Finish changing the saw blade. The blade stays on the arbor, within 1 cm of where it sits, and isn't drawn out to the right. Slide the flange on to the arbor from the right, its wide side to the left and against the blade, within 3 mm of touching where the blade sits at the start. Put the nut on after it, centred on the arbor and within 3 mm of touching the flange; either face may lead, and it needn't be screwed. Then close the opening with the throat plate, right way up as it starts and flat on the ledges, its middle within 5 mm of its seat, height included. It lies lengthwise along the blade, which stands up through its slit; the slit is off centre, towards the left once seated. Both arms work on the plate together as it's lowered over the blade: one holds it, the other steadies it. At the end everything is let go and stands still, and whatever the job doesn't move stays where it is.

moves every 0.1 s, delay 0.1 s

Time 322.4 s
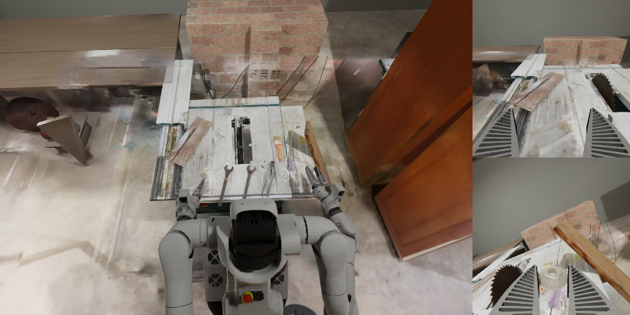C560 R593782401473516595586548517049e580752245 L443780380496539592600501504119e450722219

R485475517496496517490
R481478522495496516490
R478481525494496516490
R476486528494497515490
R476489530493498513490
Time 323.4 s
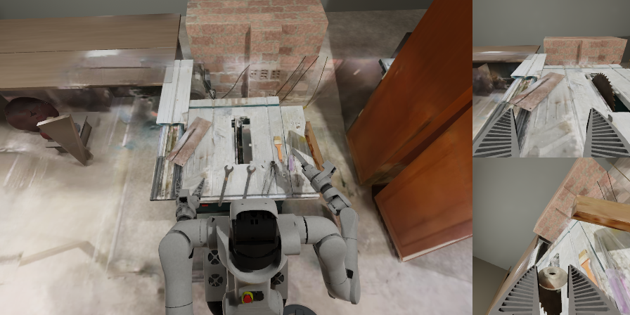C560 R573776420459524588555583503049e589764265 L443780380496539592600501504119e450722219

R477503526493502508490
R475503526493502509490
R477503526493503509490
R478505526493504508490
R477505526493504507490
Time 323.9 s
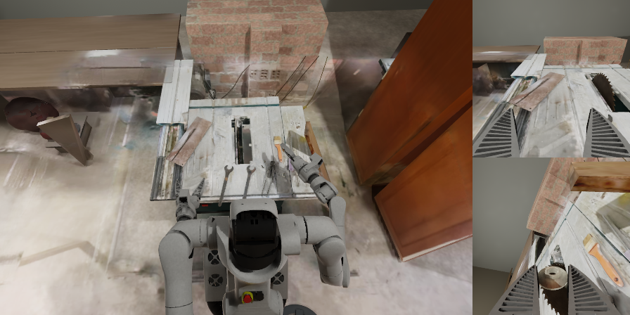C560 R558782431458533585543589486049e583770279 L443780380496539592600501504119e450722219

R477506525493504507490
R476507524493505507490
R476509523492506507490
R477510522492506507490
R477511521493507506490
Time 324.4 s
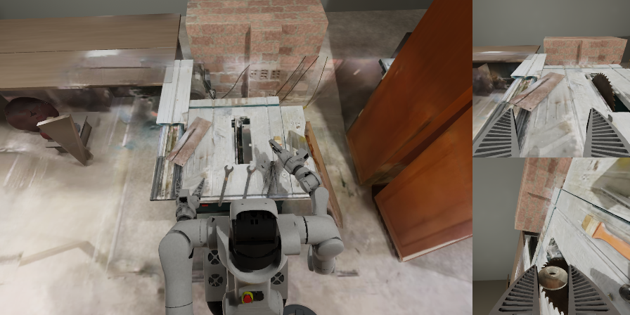C560 R544790440460542582532590469049e571773289 L443780380496539592600501504119e450722219

R476512520493507506490
R475512519493507506490
R475514518492508505490
R474514516492508506490
R474514515493509506490
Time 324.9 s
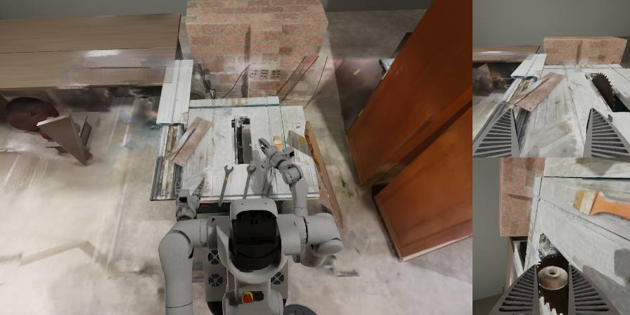C560 R530800447466551579521586453049e557773296 L443780380496539592600501504119e450722219

R474516513493509505490
R474515511493509504490e480494509
R484508508496506503490e494498507
R492507507497506502490
R491509505497506502490
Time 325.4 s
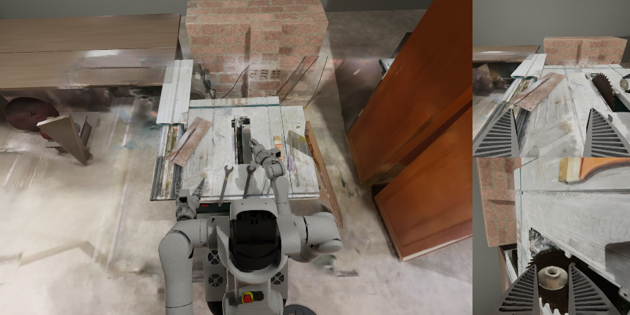C560 R519808450473558577511581443049e547771299 L443780380496539592600501504119e450722219

R487507504497505503490
R491505504498504502490e501500506
R492503504498504501490e506502506
R498503504498503501490
R499502504499503501490
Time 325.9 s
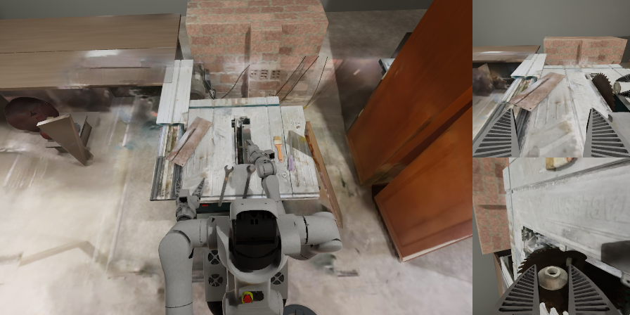C560 R513811451476561576506579438049e544770301 L443780380496539592600501504119e450722219

R497502503
R496501503499502501490e504501505
R497501503e506502506
R499501504499502501490
R499500503
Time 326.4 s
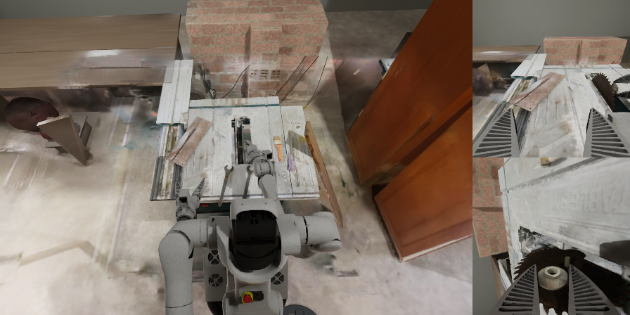C560 R512813451478563575504577437049e545770302 L443780380496539592600501504119e450722219

R500498502
R501498501
R501498501
R501498501
R501498501
R501498501
R500498501
